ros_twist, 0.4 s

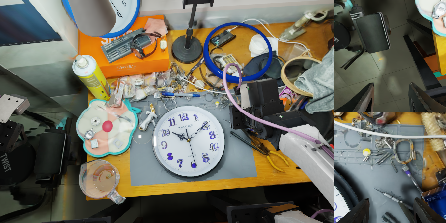R 320 -242 79, 38 3 -92, 5 -100 -1, 44. L 269 376 188, -1 0 -100, -34 -94 0, 35. Camera 146 -1 760, 27 -2 -96, -8 -100 0

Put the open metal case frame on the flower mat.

right_twist: {linear: {x: 0.028, y: -0.038, z: -0.039}, angular: {x: -0.01, y: -0.07, z: 0.08}}
right_gripper: {position: 0.045}
left_twist: {linear: {x: 0.000, y: 0.000, z: 0.000}, angular: {x: 0.00, y: 0.00, z: 0.00}}
left_gripper: {position: 0.035}
